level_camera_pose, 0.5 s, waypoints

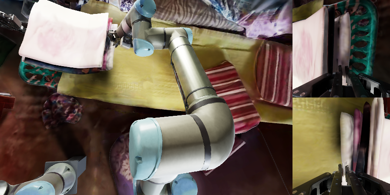R -91 703 414, -45 89 4, -89 -46 6, 9. L -535 687 445, 45 89 -4, -89 45 6, 9. Camera 836, 11 98 17, 99 -11 0
R477676353455589504411454506009 L366672361545589496411545506009

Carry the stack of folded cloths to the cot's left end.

R476685354450587504414450506000 L363681362549587496413550506000
